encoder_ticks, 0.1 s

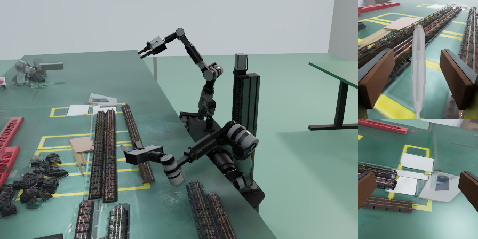R joints 99 103 47 56 40 85 -35, 417 -416 352, 88 -1 -47, 7 -99 15, 74. L joints 112 -59 -71 -75 -57 -86 -74, 590 479 87, 42 -88 -23, -90 -43 1, 41. Torso joints 0. Base. Camera 726 2120 835, -20 -92 -34, -98 22 0
3172,3219,2583,2680,2501,3018,1655,74,3319,1382,1243,1199,1401,1070,1200,41,0,0,0,2048

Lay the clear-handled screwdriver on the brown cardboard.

3172,3219,2583,2680,2501,3018,1655,74,3319,1379,1241,1190,1398,1077,1204,41,0,0,0,2048
